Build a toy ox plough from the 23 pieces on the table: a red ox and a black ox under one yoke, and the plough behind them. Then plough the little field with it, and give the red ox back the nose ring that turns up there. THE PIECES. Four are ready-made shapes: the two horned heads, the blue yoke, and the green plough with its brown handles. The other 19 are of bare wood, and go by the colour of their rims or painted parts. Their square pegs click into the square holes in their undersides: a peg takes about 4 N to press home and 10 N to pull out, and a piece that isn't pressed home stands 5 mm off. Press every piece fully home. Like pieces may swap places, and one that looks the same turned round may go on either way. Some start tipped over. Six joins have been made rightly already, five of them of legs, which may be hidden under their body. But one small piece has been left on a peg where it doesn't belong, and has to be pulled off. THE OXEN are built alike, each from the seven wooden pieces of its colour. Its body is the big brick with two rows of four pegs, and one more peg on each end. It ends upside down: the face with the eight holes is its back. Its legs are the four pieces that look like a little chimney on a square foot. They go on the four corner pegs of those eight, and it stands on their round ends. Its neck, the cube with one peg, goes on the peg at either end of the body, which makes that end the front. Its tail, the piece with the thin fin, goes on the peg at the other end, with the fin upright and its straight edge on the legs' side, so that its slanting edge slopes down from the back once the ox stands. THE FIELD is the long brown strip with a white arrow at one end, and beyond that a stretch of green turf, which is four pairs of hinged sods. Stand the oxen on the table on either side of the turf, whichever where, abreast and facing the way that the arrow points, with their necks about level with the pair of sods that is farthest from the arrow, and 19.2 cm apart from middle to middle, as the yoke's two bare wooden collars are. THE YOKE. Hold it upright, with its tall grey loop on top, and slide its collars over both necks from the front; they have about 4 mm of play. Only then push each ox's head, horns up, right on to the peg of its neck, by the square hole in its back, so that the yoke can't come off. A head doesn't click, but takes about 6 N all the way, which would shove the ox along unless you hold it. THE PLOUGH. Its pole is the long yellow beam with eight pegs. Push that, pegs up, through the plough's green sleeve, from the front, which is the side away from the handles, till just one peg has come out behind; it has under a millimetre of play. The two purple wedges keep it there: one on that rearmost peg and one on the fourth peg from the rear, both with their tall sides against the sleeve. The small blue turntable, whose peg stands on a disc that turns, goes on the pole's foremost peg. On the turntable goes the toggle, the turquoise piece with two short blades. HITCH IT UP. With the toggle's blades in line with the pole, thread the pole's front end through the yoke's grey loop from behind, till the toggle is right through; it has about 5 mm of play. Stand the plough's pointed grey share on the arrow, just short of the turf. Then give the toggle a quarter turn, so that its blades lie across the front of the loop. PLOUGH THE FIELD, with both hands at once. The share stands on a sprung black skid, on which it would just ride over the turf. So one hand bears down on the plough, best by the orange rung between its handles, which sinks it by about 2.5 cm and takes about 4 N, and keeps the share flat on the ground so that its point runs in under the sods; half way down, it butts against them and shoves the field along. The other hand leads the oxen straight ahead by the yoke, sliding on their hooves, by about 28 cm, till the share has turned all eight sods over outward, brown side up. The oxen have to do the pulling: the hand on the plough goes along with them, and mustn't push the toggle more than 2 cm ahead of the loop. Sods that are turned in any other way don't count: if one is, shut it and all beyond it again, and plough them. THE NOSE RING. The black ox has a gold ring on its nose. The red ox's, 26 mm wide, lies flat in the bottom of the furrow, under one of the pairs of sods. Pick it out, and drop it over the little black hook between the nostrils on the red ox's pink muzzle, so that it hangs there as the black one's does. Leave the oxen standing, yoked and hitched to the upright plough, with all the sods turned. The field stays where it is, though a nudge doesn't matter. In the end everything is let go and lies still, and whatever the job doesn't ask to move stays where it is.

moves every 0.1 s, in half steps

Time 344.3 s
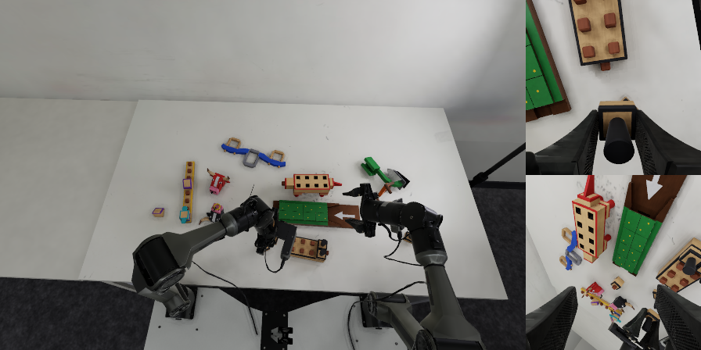C561 R558697334456577546511555417072 L506726317520598499467506406031

L574484488497482505490
L552486493497488503490
L540496492498488504490
L538504492498490504490
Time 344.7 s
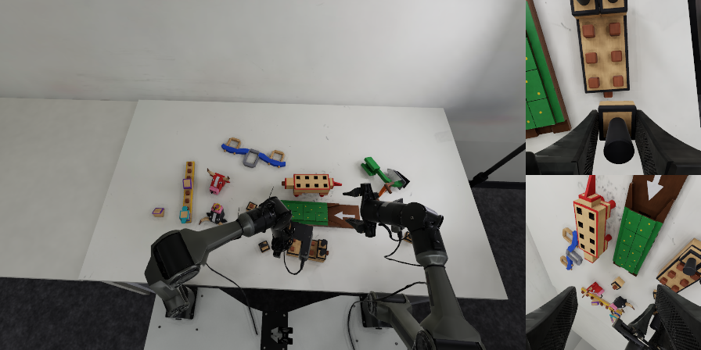C561 R558697334456577546512556418072 L516726315518598497474502403031

L539508491498488504490
L535506492498490504490
L522500498501494504490
L510504502
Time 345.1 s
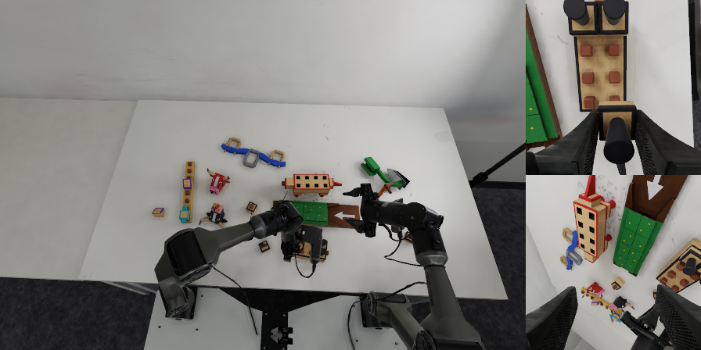C561 R558697334456577546512556418072 L522729313516599496478500402031

L504508505
L502510506
L502512506
L502514506
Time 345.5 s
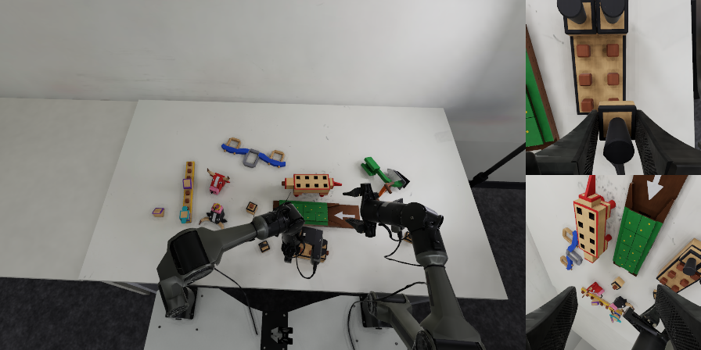C561 R558697334456577546512556418072 L522731313515599496478499402031

L504514507
L502512506
L502506506
L502500506
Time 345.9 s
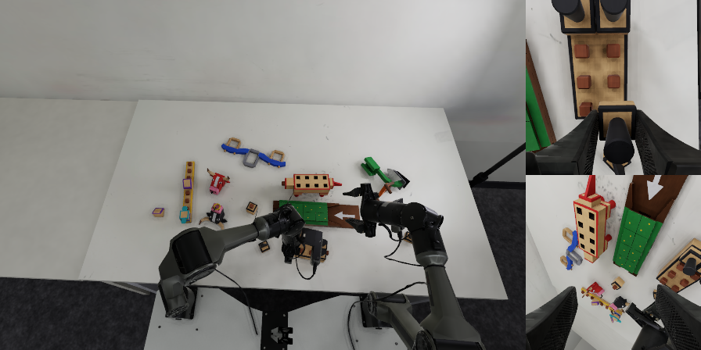C561 R558697334456577546512556418072 L522733313515599496479499402031

L502496506
L502496506
L502496506
L501496507
L501496507
L501496504
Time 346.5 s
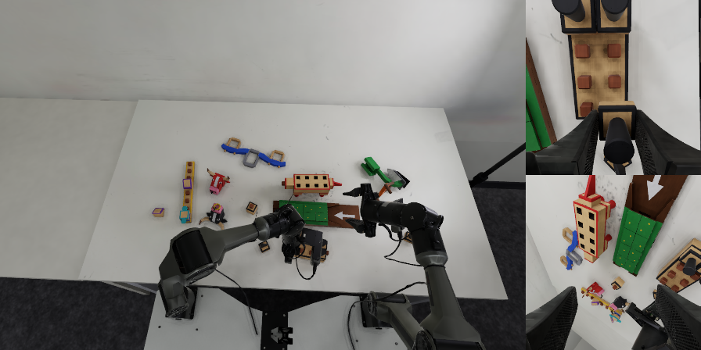C561 R558697334456577546512556418072 L522733313515599496478500402031

L501496504
L501496504
L501496504
L501496504
L501496504
L500502503
L497508503
L496510501
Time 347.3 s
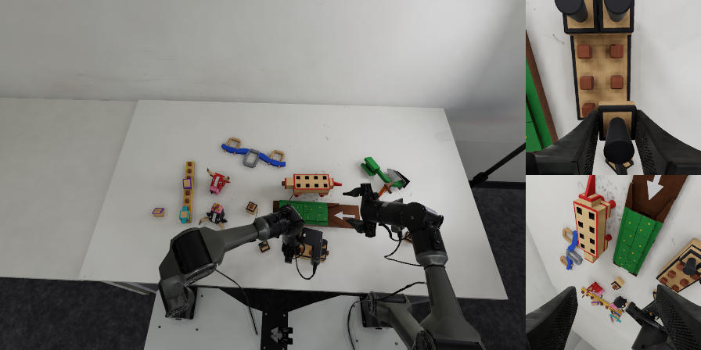C561 R558697334456577546512556418072 L522734313515599497479501402031

L494514499
L496514501
L497512500
L497510500
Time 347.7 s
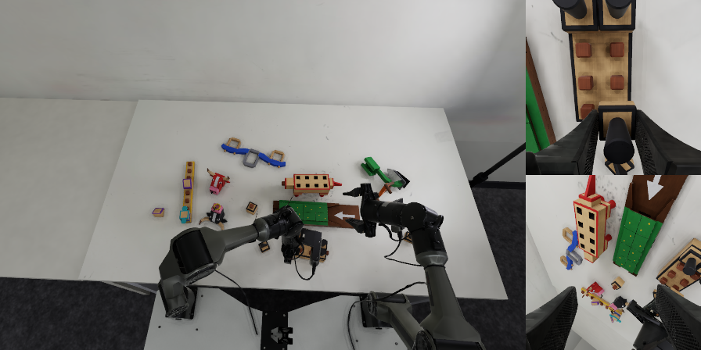C561 R558697334456577546512556418072 L522735313515599498479501402031

L497506500
L496506498
L496504498
L496504498
L497504500
L497504500
L497504500
L497504500
L497504500
L497504500
hold
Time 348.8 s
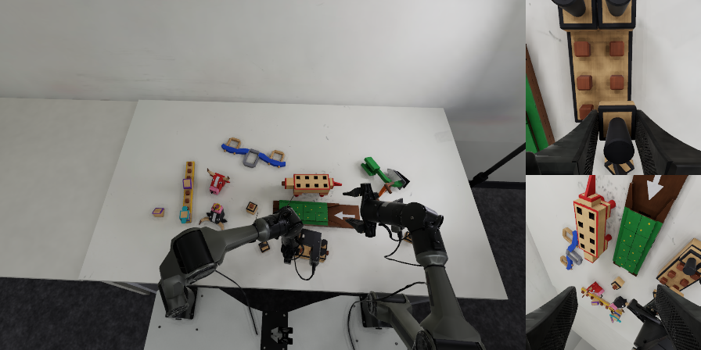C561 R558697334456577546512556418072 L522736313515599498479501402031

hold
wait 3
L499502498
L499506498
L500508500
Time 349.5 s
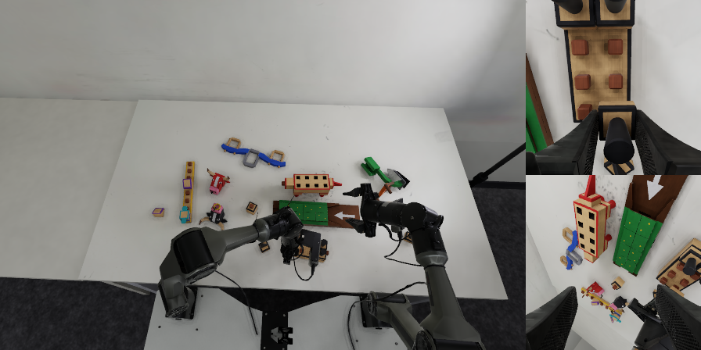C561 R558697334456577546512556418072 L521737313515599498478501402031

L500508500
L500510500
L500510500
L502510499
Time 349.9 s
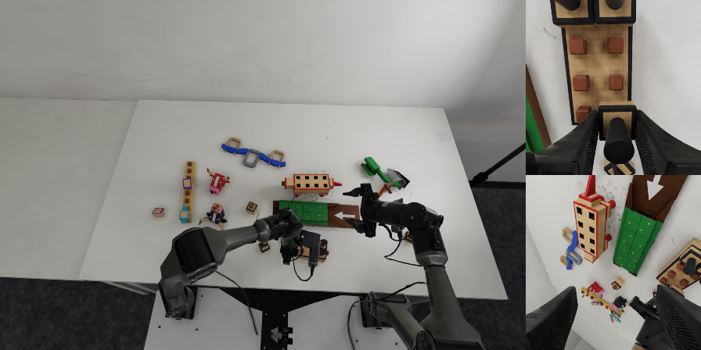C561 R558697334456577546512556418072 L521739313515599498478501402031

L502508499
L502506499
hold
hold
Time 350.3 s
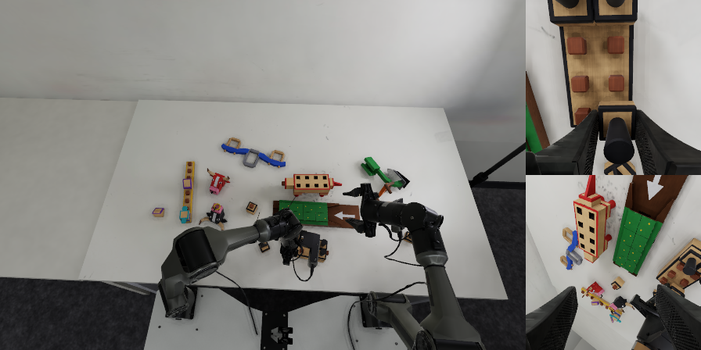C561 R558697334456577546512556418072 L521740313515599498478501402031

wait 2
L493512495497498503490
L485526492495498507490
L478536489493498511490
L473544489492500515490
L469548487491500518490
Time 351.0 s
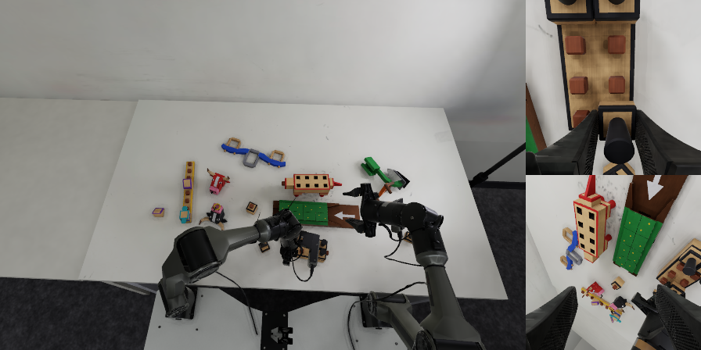C561 R558697334456577546512556418072 L521741313515599498479501402031

L466550487491500518490
L466548487491500518490
L466548487491500518490
L481524493495500509490
L497502500498500501490
L500500500500500500490
L501498502500500500490
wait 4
L500498500500500500514
L500498500500500500505
hold
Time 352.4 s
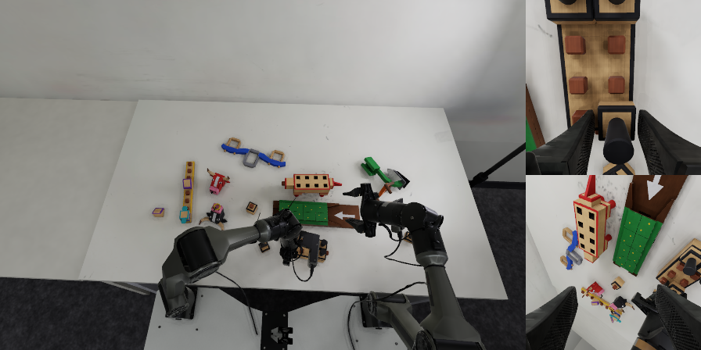C561 R558697334456577546512556418072 L521741313515599497479501402038

hold
hold
hold
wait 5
R525518508493510495488 L498484501
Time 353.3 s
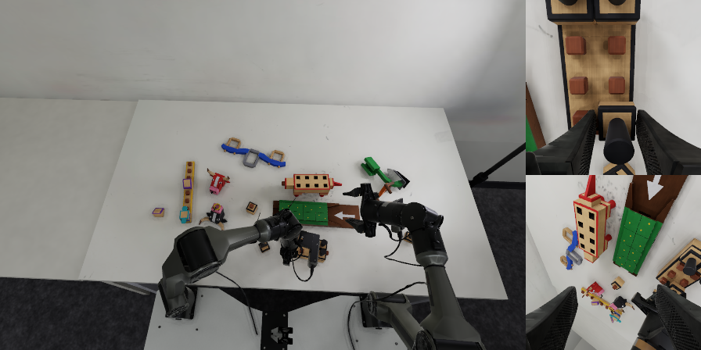C561 R558697334456577546511556418069 L521741313515599498479501402035

R548534514487518490488 L496468501
R558542517483522488494 L493462501
R567550518479524487500 L493456501
R574554517477526485500 L491454502
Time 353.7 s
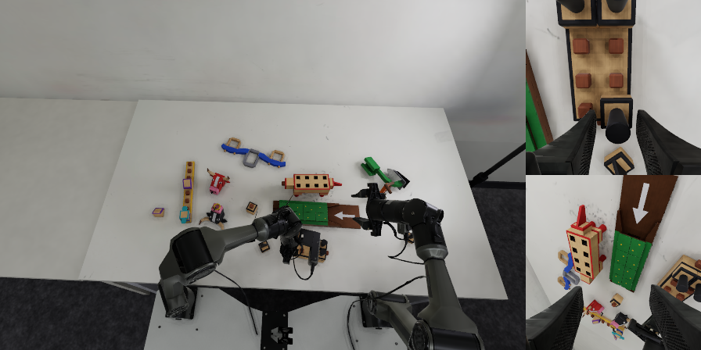C561 R567703336465583543505547412061 L521736313515599497479500402035

R568548516480524485500 L491458502
R573548512480526485500 L494472502
R577550511480526485500 L494484502
R574546511480526485500 L495492504
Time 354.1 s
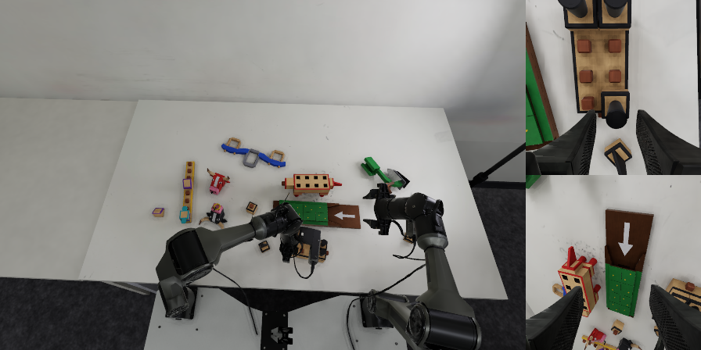C561 R578710337477590536497537407061 L521732313515599497478500402035

R576546507480526485500 L495494504
R581548503480526485500 L497494503
R577546501480524485500 L497494503
R578546497480524485500 L497494503
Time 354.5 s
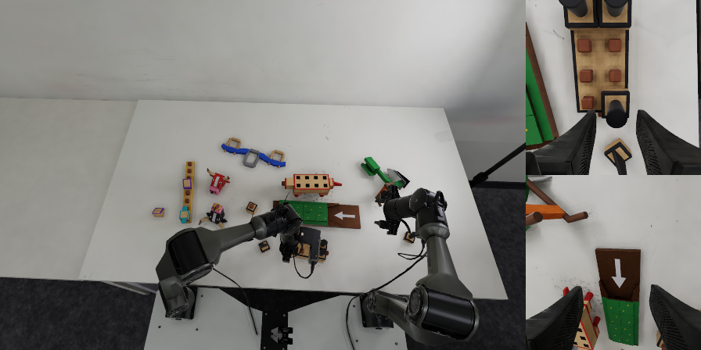C561 R589716336488595528487526404061 L520732313515599497478500402035

R580546493479524484500 L497494503
R578544490482524484500 L497494503
R579544486482524484500 L497496503
R582544483480524485500 L498498501
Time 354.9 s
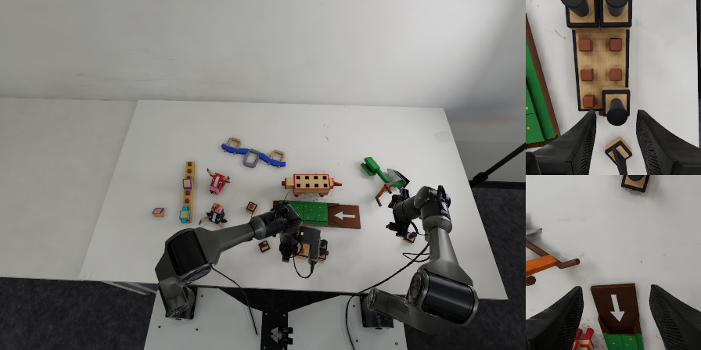C561 R601723334498598518476517404061 L520731314515599497479501402035

R580544480480522485500
R579544476479522484500
R573540476480520485500
R567536478481518487500
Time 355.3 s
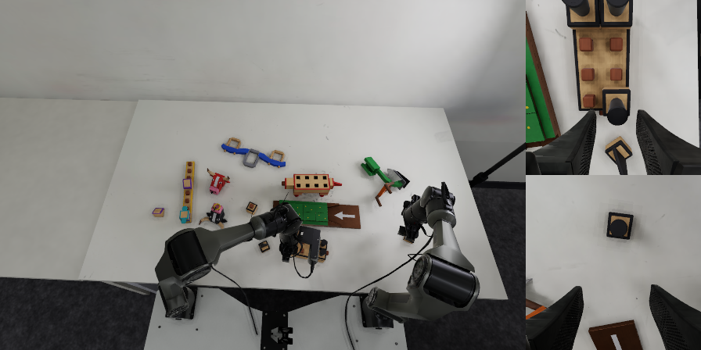C561 R613729330506600506466508406061 L520731314515599497479501402035

R557530481485516489500
R545530486490512491500
R535528489491510492500
R526528491493506495500
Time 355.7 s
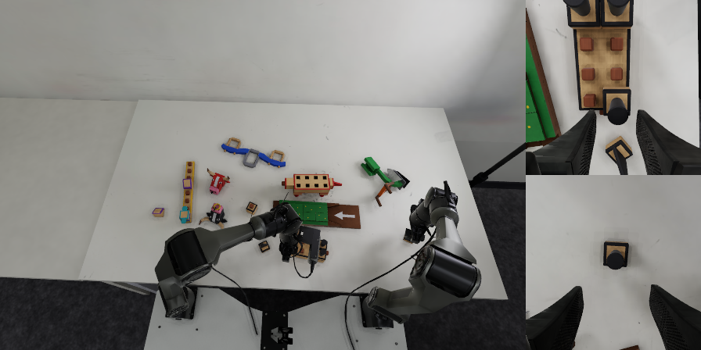C561 R619732327510599500461504408061 L520731314515599498479501402035

R522526492493506495500
R519524492496504495500
R518522490495504497500
R517524489495504497500
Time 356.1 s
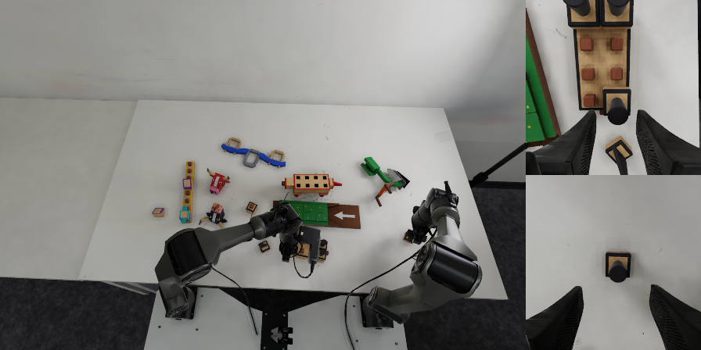C561 R622734327512599499459504409061 L520731314515599498479501402035

R515526487492504496500
R512522490495504497500
R508518491
R504516492
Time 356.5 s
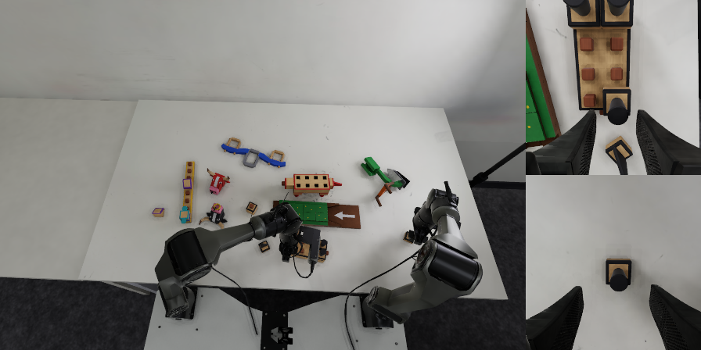C561 R624735326513599498457503410061 L520731314515599498479501402035

R501516492
R501516492
R501514492
R502514493
R502510493
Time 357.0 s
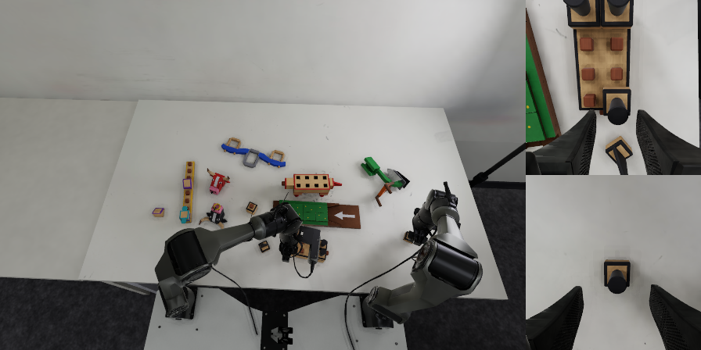C561 R624736326513599497457503410061 L520731314515599498479501402035

R502510496
R502508496
R502508496
R502508496
R502508496
R502508496
R502508496
R500506497
hold
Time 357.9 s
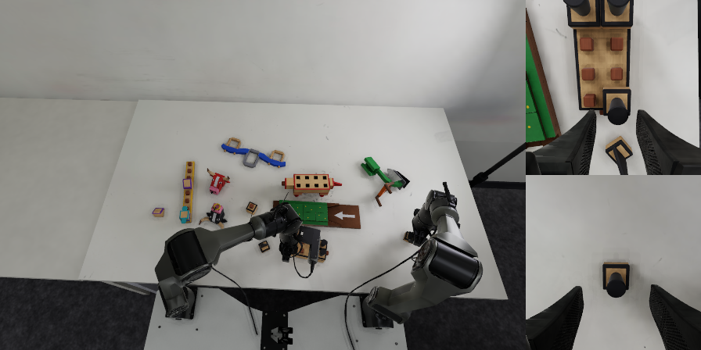C561 R624737325514599496457502410061 L520731314515599498479501402035

hold
hold
R500516500498502501500
R502530499498506501500
R500526500
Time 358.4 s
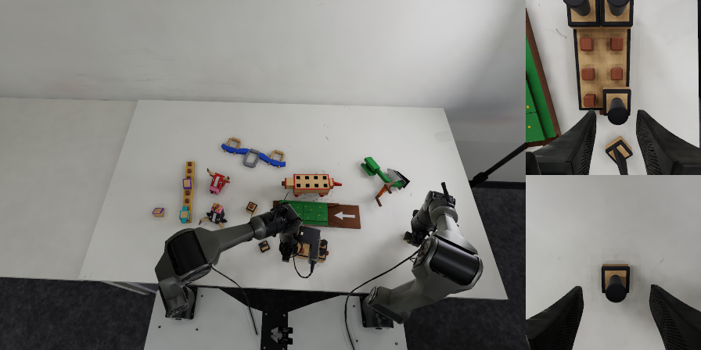C561 R624740325513599495456501410061 L520731314515599498479501402035

R503526500
R503524500
R503526500
R503516500
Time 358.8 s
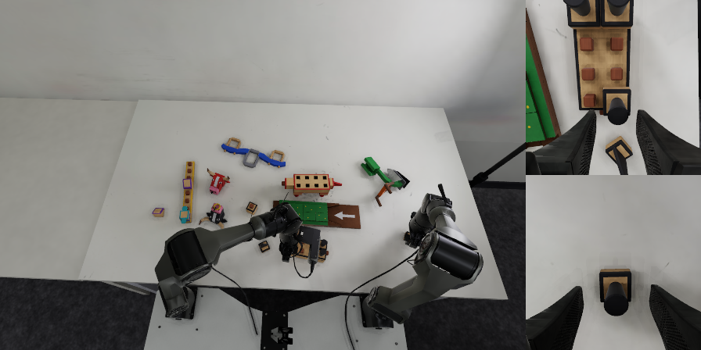C561 R624744325513599495455501411061 L520731314515599498479501402035

R503514500
R503514500
R502516499
R502518499
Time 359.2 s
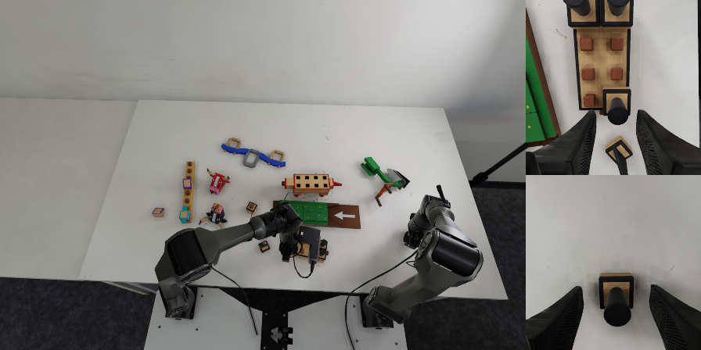C561 R624746325513599495455501411061 L520731314515599498479501402035

R504518499
R503512500
R502506499
hold
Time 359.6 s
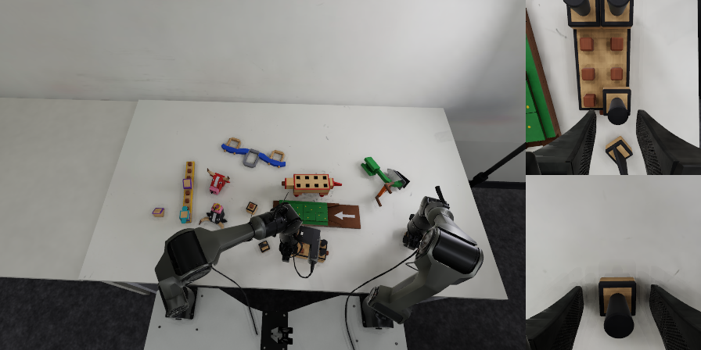C561 R625748325513599495455501411061 L520731314515599498479501402035

hold
hold
hold
R500500500501502502460
R500500500501502502460
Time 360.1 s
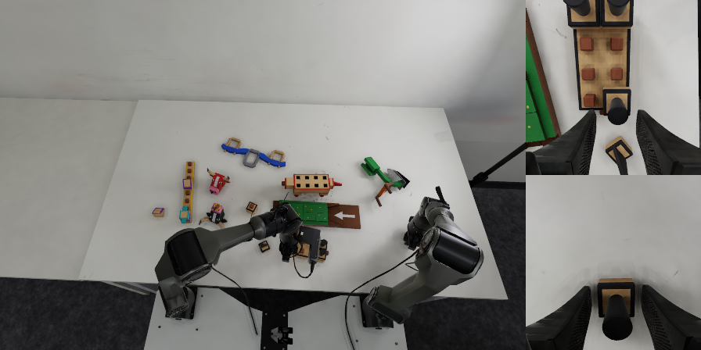C561 R625748325513599495454501411039 L520731314515599498479501402035

R500498500500500500460
R498498501500500500470
R497500503500500500470
R497500503501500502470
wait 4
R495472504 L474474532505488493500
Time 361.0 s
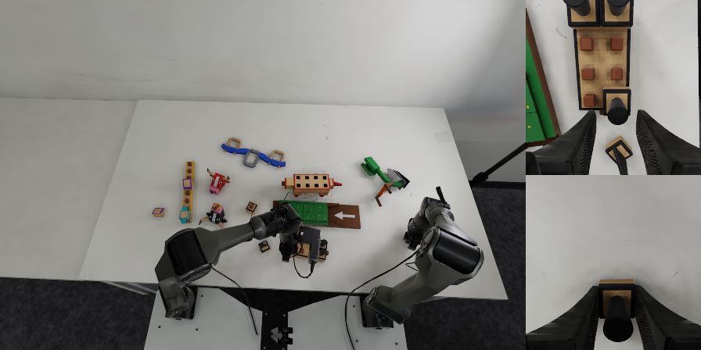C561 R625748325513599495454502411031 L520731314516599498479501402035

R494444505500496500490 L447448562509478490500
R486438517502488499490 L438442572511474488500
R475444526503482497490 L438450567511474488500
R467454532503478497490 L441460557511476491500
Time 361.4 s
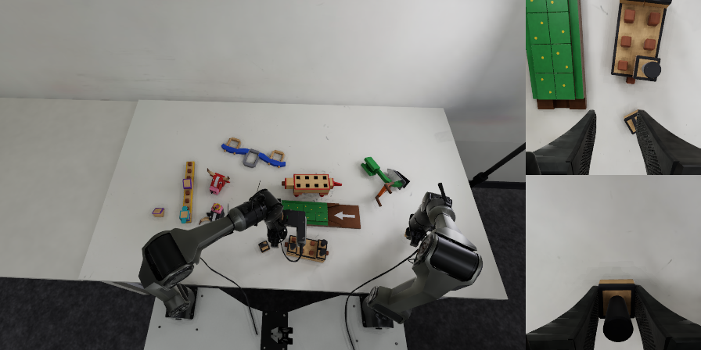C561 R623741327514599497459503409031 L510721325522597506493508401035

R474466525503484497490 L458474537506484495500
R469470528503480497490 L457476536506484495500
R460472533504476499490 L447476539506480495500
R452470540504470499490 L436472545508478494500
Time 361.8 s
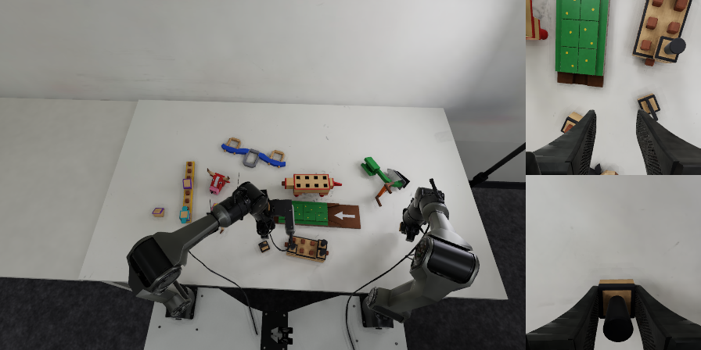C561 R618739331514599499469504405031 L502717331524596512505511401035

R466474531504478499490 L453480534507484496500
R462474529503476497490 L450482531507484496500
R455474530503474497490 L442484533507480496500
R446472535503470497490 L430482538509476495500
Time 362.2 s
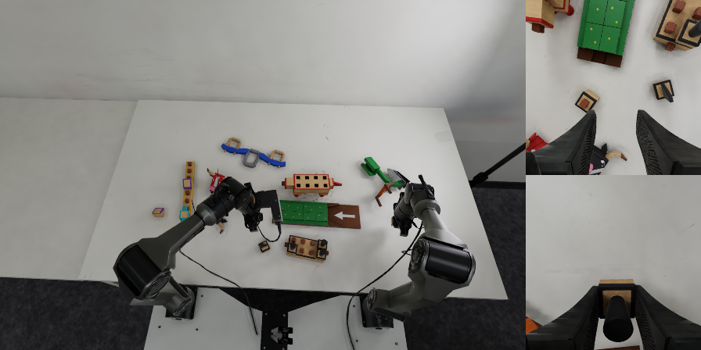C561 R611737336515599503483505402031 L492713336523596518516514402035

R462474526503478497490 L449486532507482496500
R461474525503476497490 L446490529507482499500
R452474524504474499490 L436492530507478499500
R444472526504468499490 L425492531507474499500
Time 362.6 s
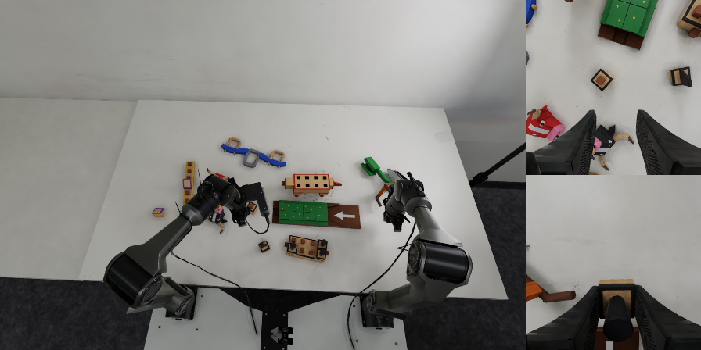C561 R604735340515599506496506400031 L482711341522595523528516406035

R458476522504476499490 L444494526507480499500
R456476519503476497490 L443498522506480501500
R448474519503474497490 L433500522506478501500
R440472521504470499490 L421502521506472501500
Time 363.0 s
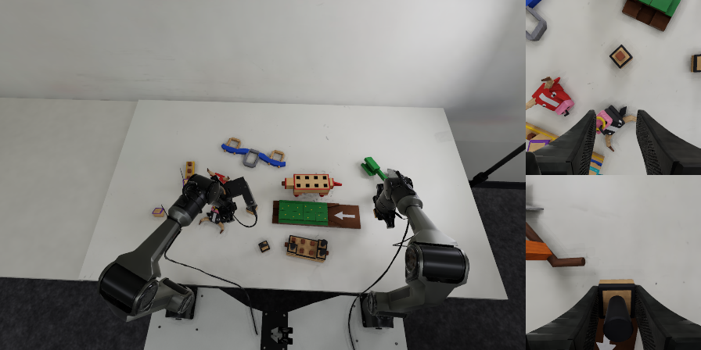C561 R596733343514599509510507401031 L470711344517595527540519410035

R456476516504478499490 L442502517504480502500
R446476513503474497490 L471500511503490500500
R429474515502466499490 L492500509
R436474514503468500490 L498500507
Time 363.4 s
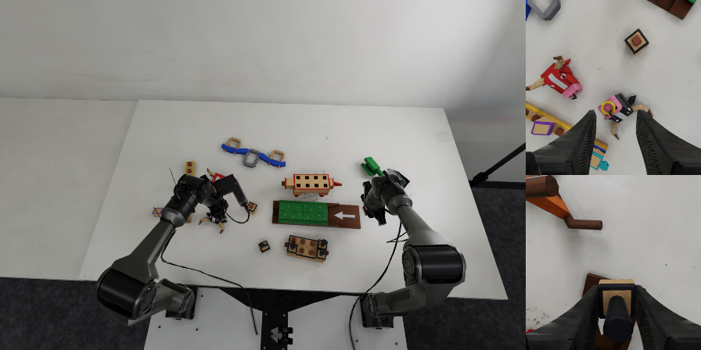C561 R586732345513599511525508404031 L465711345514595529546520413035

R434472511504466499490 L501500504
R423474507504464499490 L501500504
R433476507502470499490 L502500506
R430476503502468499490 L502500506
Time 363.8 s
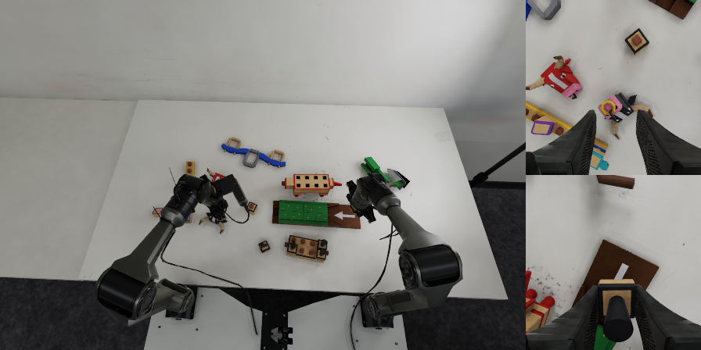C561 R575730346510598514542509410031 L464711345514595529546520413035

R423476499502464499490 L502500506
R434480495502468499490 L502500506
R431480492502466499490 L502500506
R423480489502464499490 L504500505
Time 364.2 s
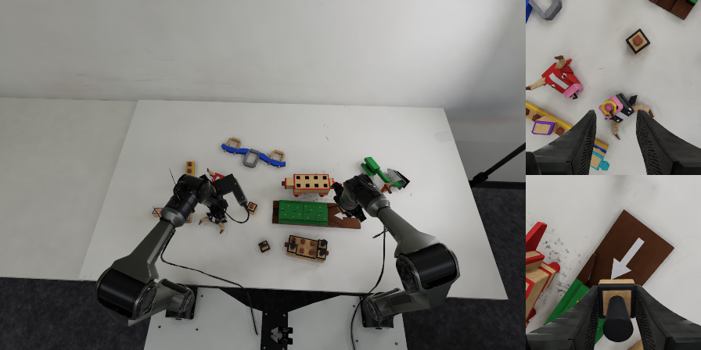C561 R564729345508598516558508419031 L464711346515594530546520414035

R434480490502468499490 L503500503
R430480485502466499490
R427482480499464498490
R435484481499468498490
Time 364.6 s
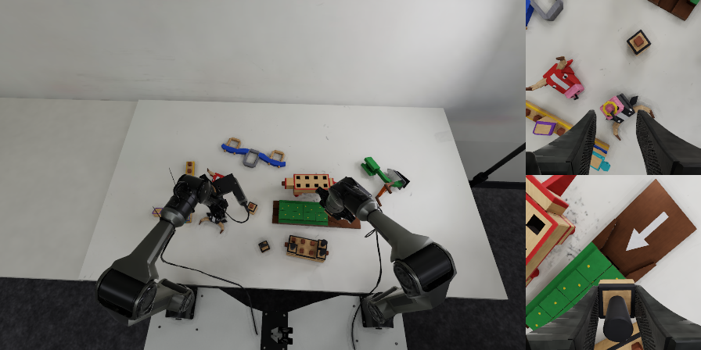C561 R553727343505598517572508431031 L464711346515594530546520414035

R434486477499468498490
R428488469499464498490
R436490473499468498490
R435492468497468497490
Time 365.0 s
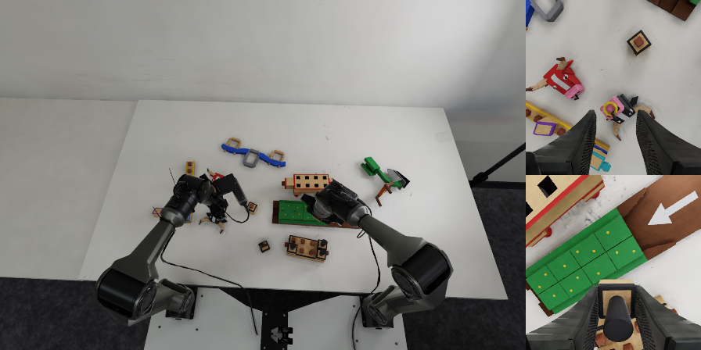C561 R542726339503598518583508445031 L464711346515594530546521414035

R430494462497466497490
R439494465497470497490
R440496462497468497490
R439496457496466495490
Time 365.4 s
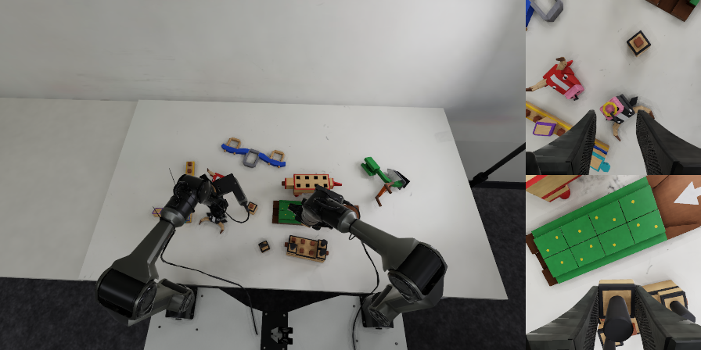C561 R532726333501599517592506460031 L465711346515594530546520414035

R444496458496468495490
R452500462497472497490
R459504466497476497490
R463506468497478497490
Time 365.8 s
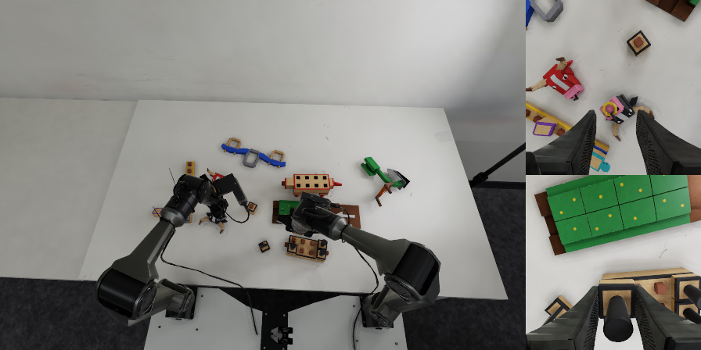C561 R525727327500599516597504475031 L465711346515594530546520414035

R470504476499484498490
R479508487500490500490
R485512494500494500490
R489514496
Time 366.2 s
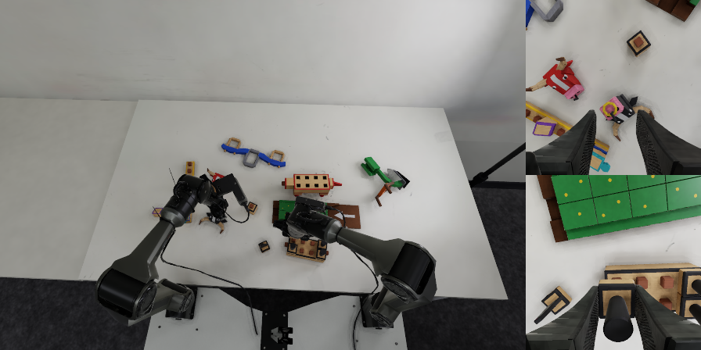C561 R523729324501599514598502479031 L465711346515594530546520414035

R491516495
R492518496
R492518496501496502490
R492514496
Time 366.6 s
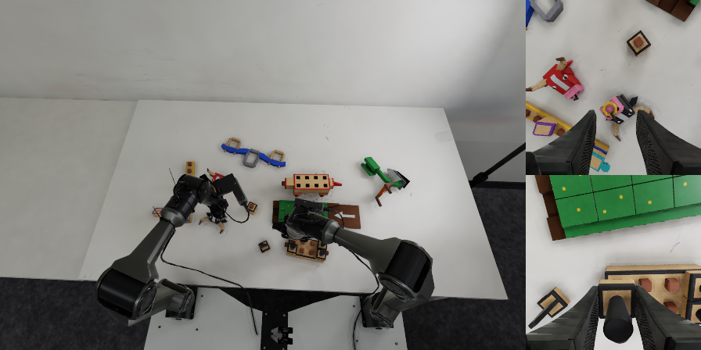C561 R522732324501599514598502480031 L465711346515594530546520414035

R493508498
R493504498
R496502498
R496500498
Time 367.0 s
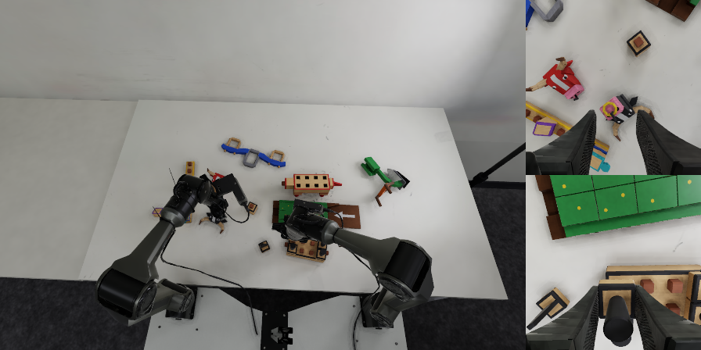C561 R522733324500599514598502481031 L465711346515594530546520414035

R496500498
R496498498
R496498498
R496500498
R496500498
R494498499
R494498499
R494498499
R494498499
R499502498
R503506497
R503510497
R502510499
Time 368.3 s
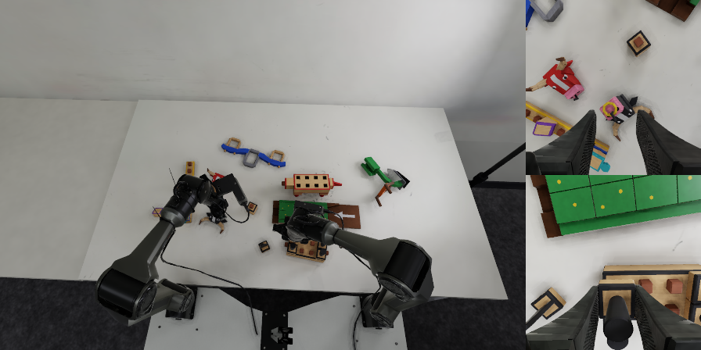C561 R523734323501599514598502481031 L465711346515594530546520414035

R498506501
hold
hold
hold
